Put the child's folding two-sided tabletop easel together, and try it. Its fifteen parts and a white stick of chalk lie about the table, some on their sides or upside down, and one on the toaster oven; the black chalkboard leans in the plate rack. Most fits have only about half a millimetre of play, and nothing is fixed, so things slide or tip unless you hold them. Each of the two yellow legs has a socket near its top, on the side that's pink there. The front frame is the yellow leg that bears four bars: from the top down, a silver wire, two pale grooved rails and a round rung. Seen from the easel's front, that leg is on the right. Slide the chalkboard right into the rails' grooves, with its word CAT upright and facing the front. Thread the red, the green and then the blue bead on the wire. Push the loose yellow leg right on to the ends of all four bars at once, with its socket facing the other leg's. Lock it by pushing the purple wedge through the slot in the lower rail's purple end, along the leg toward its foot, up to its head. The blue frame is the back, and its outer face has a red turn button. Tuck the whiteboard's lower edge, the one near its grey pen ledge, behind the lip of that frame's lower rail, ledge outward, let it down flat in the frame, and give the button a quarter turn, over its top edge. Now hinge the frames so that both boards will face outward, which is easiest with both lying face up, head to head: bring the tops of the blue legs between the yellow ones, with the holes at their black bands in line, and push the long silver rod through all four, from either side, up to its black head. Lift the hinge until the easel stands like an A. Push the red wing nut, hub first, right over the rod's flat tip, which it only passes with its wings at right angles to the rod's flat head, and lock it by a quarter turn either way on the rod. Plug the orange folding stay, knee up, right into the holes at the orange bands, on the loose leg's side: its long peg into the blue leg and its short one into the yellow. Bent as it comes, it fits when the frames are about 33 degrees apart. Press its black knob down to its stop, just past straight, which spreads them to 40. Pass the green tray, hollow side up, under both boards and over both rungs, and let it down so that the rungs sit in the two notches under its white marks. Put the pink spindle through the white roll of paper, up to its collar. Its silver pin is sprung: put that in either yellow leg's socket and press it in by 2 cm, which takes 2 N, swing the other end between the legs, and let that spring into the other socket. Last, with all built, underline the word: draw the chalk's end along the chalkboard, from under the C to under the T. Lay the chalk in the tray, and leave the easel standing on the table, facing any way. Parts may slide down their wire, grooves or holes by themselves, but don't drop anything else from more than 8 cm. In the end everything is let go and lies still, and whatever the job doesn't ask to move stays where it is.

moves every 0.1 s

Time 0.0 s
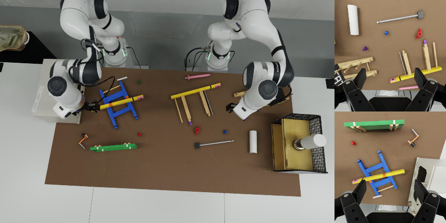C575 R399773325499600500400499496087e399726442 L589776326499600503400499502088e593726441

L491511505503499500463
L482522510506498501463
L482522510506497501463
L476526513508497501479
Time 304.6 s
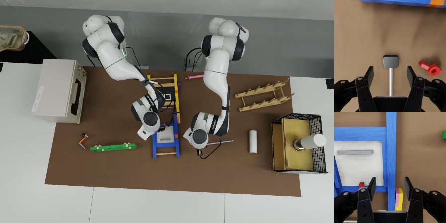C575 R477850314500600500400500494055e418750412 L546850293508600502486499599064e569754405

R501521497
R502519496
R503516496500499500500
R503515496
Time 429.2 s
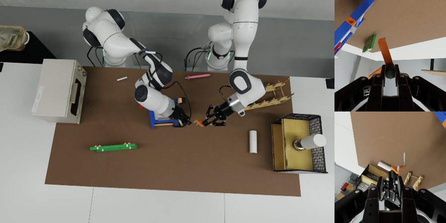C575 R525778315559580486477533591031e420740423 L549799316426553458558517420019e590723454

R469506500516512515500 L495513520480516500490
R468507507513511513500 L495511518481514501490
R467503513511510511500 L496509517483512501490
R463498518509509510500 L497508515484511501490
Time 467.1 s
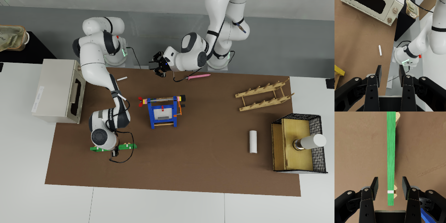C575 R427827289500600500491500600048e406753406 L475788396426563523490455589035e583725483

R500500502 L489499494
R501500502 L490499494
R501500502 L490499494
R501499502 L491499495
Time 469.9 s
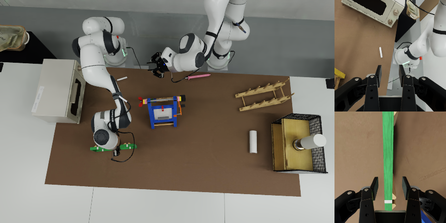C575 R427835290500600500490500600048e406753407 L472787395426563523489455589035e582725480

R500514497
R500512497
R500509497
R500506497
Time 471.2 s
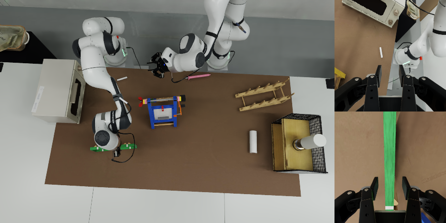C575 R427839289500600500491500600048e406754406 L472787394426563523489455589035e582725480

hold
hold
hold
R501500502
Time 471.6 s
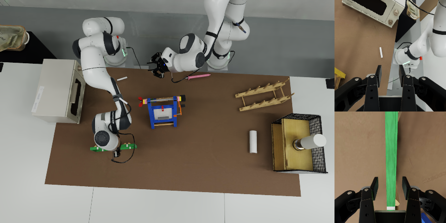C575 R427839289500600500491500600048e406754406 L472787394426563523489455589035e582725480

R501499502
R500499502
R500499502501500500460
R500499502501500500460
R500499502501500500460
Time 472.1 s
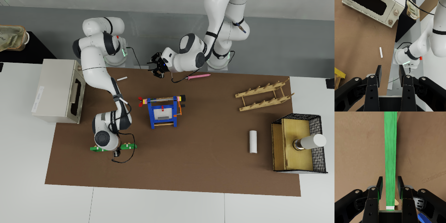C575 R427839289500600500491500600024e406754406 L472787394426563523489455589035e582725480

R500500501500500500469
R500500500500500500483
R500500500500500500483
R500500500500500500483
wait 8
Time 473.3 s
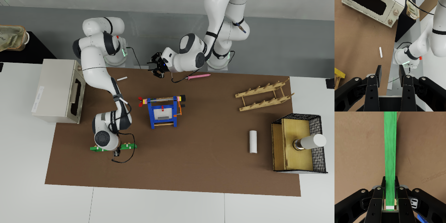C575 R427839289500600500491500600017e406754406 L472787395426563523489455589035e582725480

R500487500 L488505502500500500489
R500474500 L476510504500500500489
R499465503500498499490 L463515505500500500490
R499460507499496497490 L452518504
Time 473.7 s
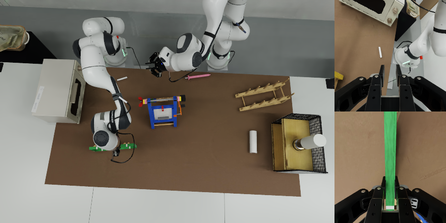C575 R428833289501600501491499600017e406753406 L468790397427564523490456589024e581725479

R498463510499495497490 L451516502
R495465521499490494490 L448516502502498502500
R491467532498485490490 L446516501503498502500
R490473535499484490490 L451513501503498502500
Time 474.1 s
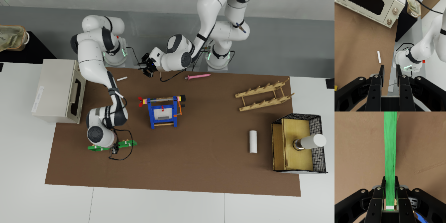C575 R428824292507600500484501599017e404748410 L456795399427564523490457590025e579724471

R489475543498483489490 L456511500503498502500
R492476548497481488490 L462510499
R495481544496483490490 L469508498
R496483548496482489490 L477506498
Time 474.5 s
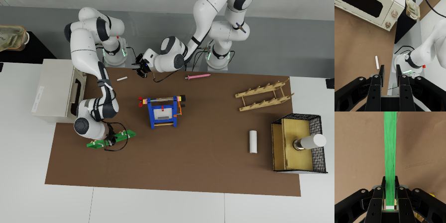C575 R425816302519598502469504595017e400740419 L448798399426563524491455589025e578724464

R497484551495481489490 L483503497
R498488546495484490490 L487501497
R498490548495483490490 L489501498
R499492552494482489490 L489501498
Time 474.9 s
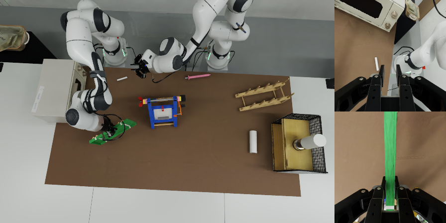C575 R425812312529596504457509590017e398733427 L447798399426562525492455589025e577724462

R500495546495484491490 L490501499
R499496550495484491490 L491501499
R500496553495482490490 L494501499
R501497549495484491490 L497501499
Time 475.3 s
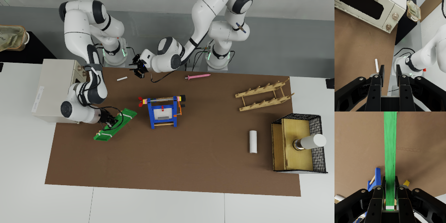C575 R426810325541591507444519580017e397728437 L444798399425562523490455588025e577724460

R499497552495483490490
R499498555495481489490
R498499546496485491490
R497500547496484490490
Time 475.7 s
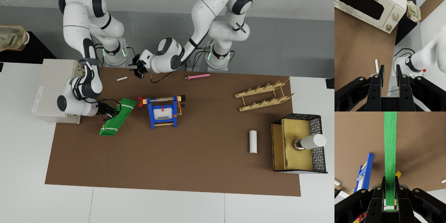C575 R427809336550586512434528570017e397725444 L444799399425562523490454588025e577724459

R496500550495482489490
R495501554495479486490
R494502556495478485490
R496503557495478485490
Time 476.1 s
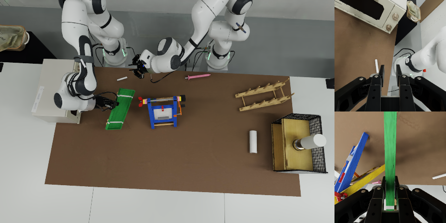C575 R427809350559578522427540555017e397724449 L444799399425562523490454588025e577724459

R499504557494478485490
R501503544495484489490
R503503543495486491490
R503503542495487491490
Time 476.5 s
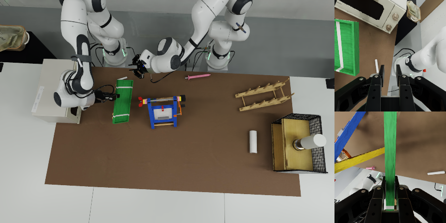C575 R427810360564571530424550542017e397723451 L444799399425562523490454588025e577724459

R503503541496487492490
R501503535496490493490
R501503531496492494490
R501502527497493495490
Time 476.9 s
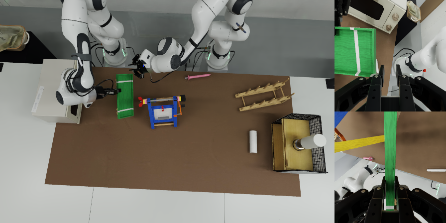C575 R429810369566566536425558532017e397723454 L444798399425562523490454588025e577724459

R500502525497494496490
R500502522497495497490
R500502520497496497490
R500502520497496498490
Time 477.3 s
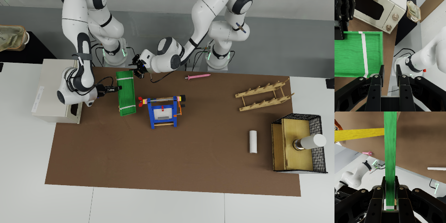C575 R430810373566564539425561527017e398722455 L444798399425562523490455588025e577724459

R500502520497496498490
R499502519497496498490
R499502516498497499490
R498503513
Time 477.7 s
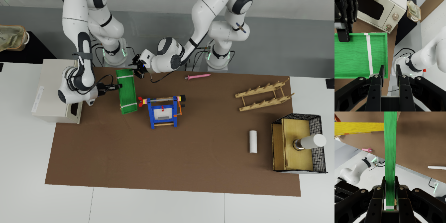C575 R430810376566563541426562525017e398722456 L444799399425562523490454588025e577724459

R498503511
R498503510
R498502510
R498502510
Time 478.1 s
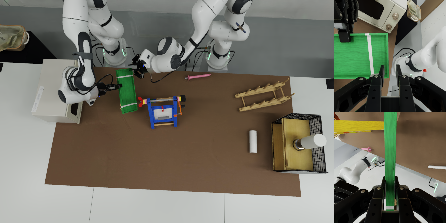C575 R430810377566562541426563524017e398722457 L444799399425562523489455588025e577724460

R498502508
R497502506
R498502503
R498502500
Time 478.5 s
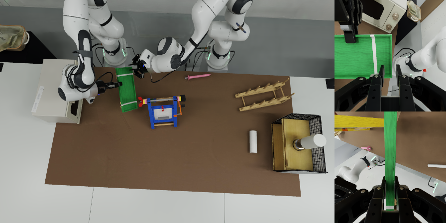C575 R430810379566563541426563523017e399722459 L444799399425562523489455588025e577724460

R499502498
R500503497
R500503497
R500502498
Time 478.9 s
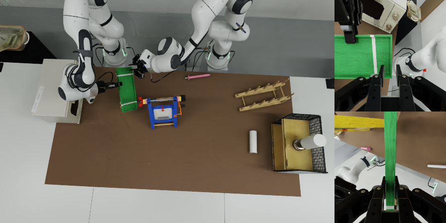C575 R430810379566563540426563523017e399722459 L444799399425562523489455588025e577724460

R499502498
R499501499
R499501499
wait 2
L491506503
L484512505
L480514506
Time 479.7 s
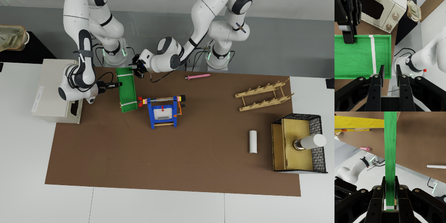C575 R430811379566564540425563523017e399722459 L443800400425563523489455589025e577725459

L478516506
L478515505
L478512503
L480509501
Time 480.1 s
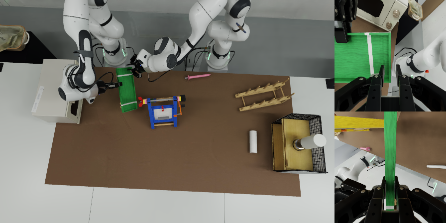C575 R430811379566563541425563523017e399722459 L440804402426563523489455589025e575725455

L480506500
L481505500
L482504500
L483504500
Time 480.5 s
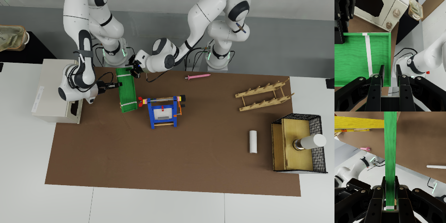C575 R429811378566564540425563523017e399722459 L437806402426563523489455589025e575726452

L482504501
L484503500
L486501500
L488500499
